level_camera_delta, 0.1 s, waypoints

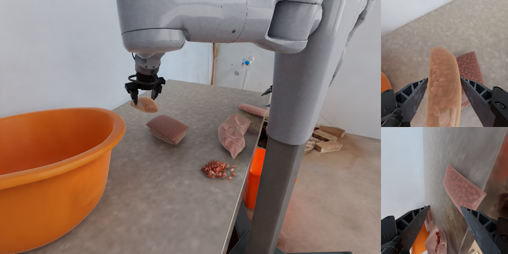R 386 410 1058, -87 46 16, 45 89 -9, 59. L -171 309 765, -23 91 33, 82 0 57, 62. Camera 486, 0 47 88, 100 0 0

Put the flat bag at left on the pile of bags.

R520505510500503499501 L500500500500499500460
